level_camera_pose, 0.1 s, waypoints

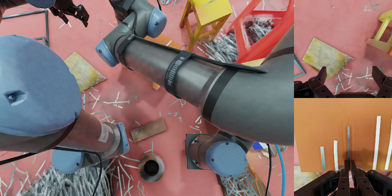R -80 641 404, 0 100 0, 80 0 -60, 7. L -326 569 482, 0 100 0, 98 0 -20, 87. Camera 940, -2 97 23, 100 2 0
R480660351500600500580500440007 L419642371500600500598500480087

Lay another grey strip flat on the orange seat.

R479661348500600500580500439007 L419642370500600500598500480088
